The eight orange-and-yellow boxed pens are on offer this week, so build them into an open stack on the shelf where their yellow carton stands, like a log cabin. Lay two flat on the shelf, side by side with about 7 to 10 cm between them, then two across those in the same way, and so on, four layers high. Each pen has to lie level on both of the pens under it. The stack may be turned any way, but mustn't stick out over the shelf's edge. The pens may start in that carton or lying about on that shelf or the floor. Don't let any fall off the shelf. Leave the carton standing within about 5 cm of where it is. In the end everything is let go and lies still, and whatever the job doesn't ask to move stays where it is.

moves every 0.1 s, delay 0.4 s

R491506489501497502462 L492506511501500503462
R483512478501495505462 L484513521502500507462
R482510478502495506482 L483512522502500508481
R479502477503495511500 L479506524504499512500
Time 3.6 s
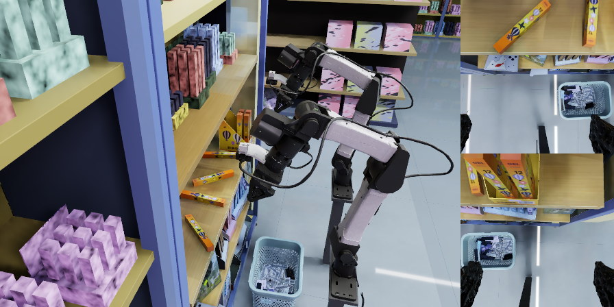C532 R545654583455589511524500597094 L516656447453588510524502597094

R475496477503495514500 L476499525505498516500
R472499470503492515500 L474502531506498517500
R478496480502495512500 L479498523505498515500
R477496481502495513500 L476499522506497515500
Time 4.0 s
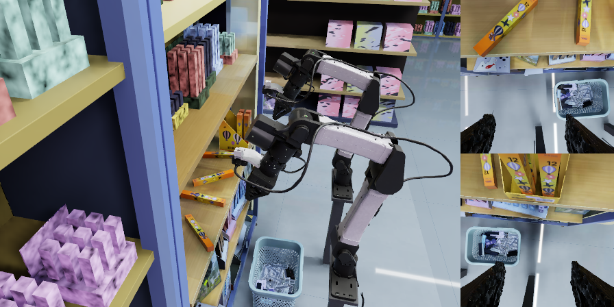C532 R541661575455589505515502599057 L512664454454588513527501596057

R475496478502495514500 L473500523506497515500
R472500470501492514500 L472506530506499515500
R477495477501494513500 L476501524505499513500
R475495480501495513500 L475501524505498513500
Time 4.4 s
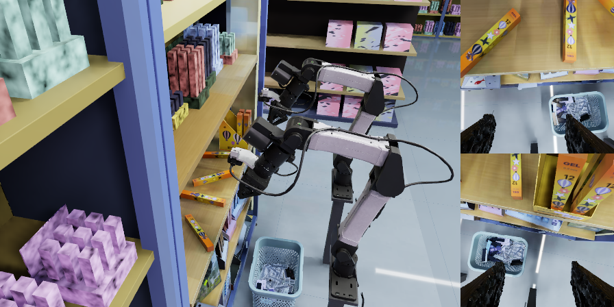C532 R535664567448586501506502600057 L507669463447583516529500596057

R472499477500494513500 L473504525505498513500
R470504471500491512500 L472512530505499512500
R473502477499493511500 L475511525504499510500
R470502476499492511500 L476506523504499510500
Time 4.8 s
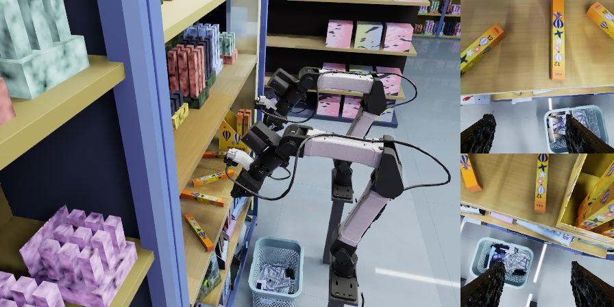C532 R529668557443582496495502600057 L502673470440578520530499595057

R468503472499490512500 L476501522504499510500
R466505464499487512500 L477503524504499510500
R470502469498489511500 L480504520503499508500
R467499470498488513500 L482505514503499507500
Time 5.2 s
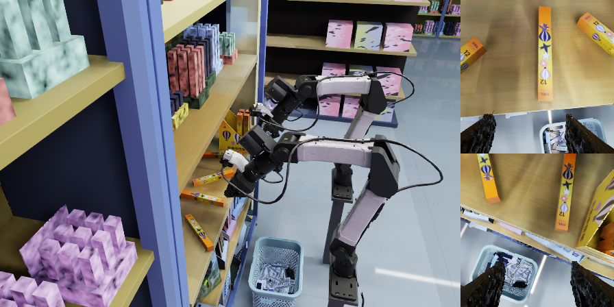C532 R524672550439579491487501599057 L498679478437575522532499595057

R464498470499487514500 L482504509503498506500
R462500466499486514500 L482505508502499505500
R470498473499488512500 L485504506502499503500
R473498478499489512500 L489501504502499503500
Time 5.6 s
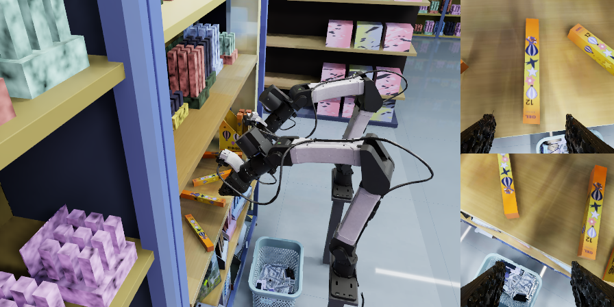C532 R516676541435574483476501597057 L493683484433571524533499594057

R474497482499490512500 L492497503502499503500
R474500481499490511500 L493496503502499503500
R477502482499491509500 L494497502502499503500
R482498484499492508500 L494497502502499503500
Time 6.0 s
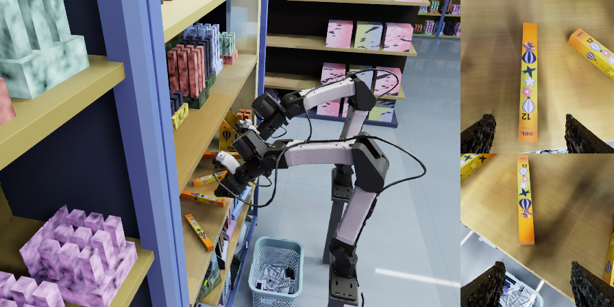C532 R508679534432570476467500594057 L490685485433570524533499594057

R485497487499494507500 L494497502501499503500
R486497489499496506500 L495498502
R487498489499497505500 L495498501
R487499490499497504500 L495498501
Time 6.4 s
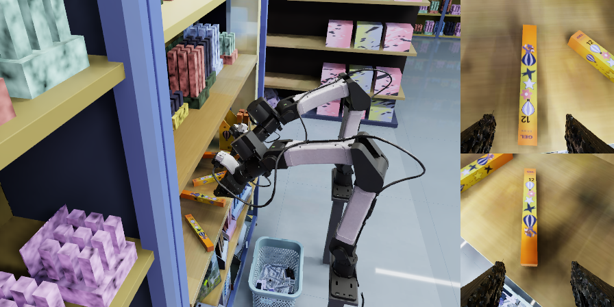C532 R502682531430566472461498592057 L489685486432569525533499594057

R487498490499498504500 L495498501
R487497491499498505500 L495499501
R488494491499498505500 L495498501
R490492493499498505500 L496499501
